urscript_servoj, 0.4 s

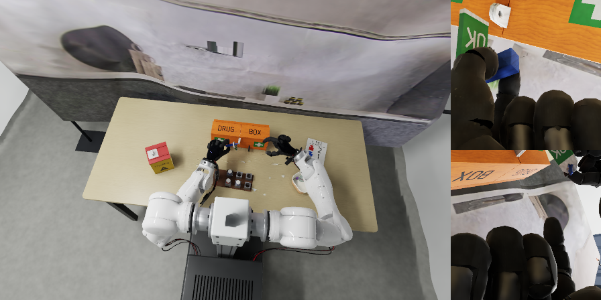R joints -82 -45 68 -84 -23 -45 -7, 443 -154 227, -20 88 -42, -92 -32 -22, 41, tips -48 -138 187, -30 -186 189, -25 -129 97, -21 -133 86, 2 -125 79. L joints 96 -74 -63 -92 63 3 27, 471 34 164, 45 -80 -40, 87 30 39, 10, tips -27 138 198, -10 152 189, -20 121 109, -9 124 99, -1 122 84. Camera -181 10 1372, 46 3 -89, 10 -100 1
servoj([-1.4349, -0.7800, 1.1925, -1.4649, -0.4092, -0.7941, -0.1188]) # right
rq_move(144) # right
set_thumb([-0.048, -0.138, 0.187]) # right
set_index([-0.030, -0.186, 0.189]) # right
set_middle([-0.025, -0.129, 0.097]) # right
set_ring([-0.021, -0.133, 0.086]) # right
set_little([0.002, -0.125, 0.079]) # right
servoj([1.6795, -1.2969, -1.0941, -1.6080, 1.1028, 0.0457, 0.4662]) # left
rq_move(230) # left
set_thumb([-0.027, 0.138, 0.198]) # left
set_index([-0.010, 0.152, 0.189]) # left
set_middle([-0.020, 0.121, 0.109]) # left
set_ring([-0.009, 0.124, 0.099]) # left
set_little([-0.001, 0.122, 0.084]) # left

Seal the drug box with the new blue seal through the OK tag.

servoj([-1.4347, -0.7127, 1.1682, -1.4396, -0.3802, -0.8230, -0.1654]) # right
rq_move(135) # right
servoj([1.6047, -1.2514, -1.0252, -1.5393, 1.3892, 0.2159, 0.4727]) # left
rq_move(255) # left
